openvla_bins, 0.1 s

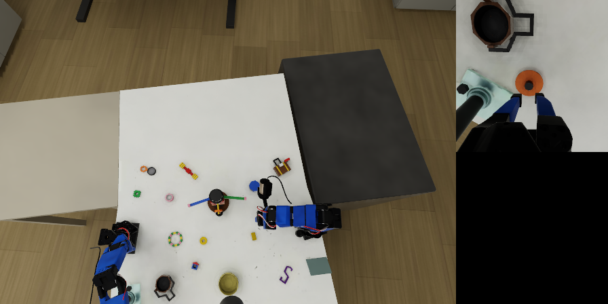R 117 231 830, 0 34 94, 100 -5 2, 26. L -240 503 715, 0 32 95, 66 71 -24, 21. Camera 894, -1 -33 -94

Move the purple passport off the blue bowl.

128 129 130 128 128 128 36 128 128 128 128 128 128 48
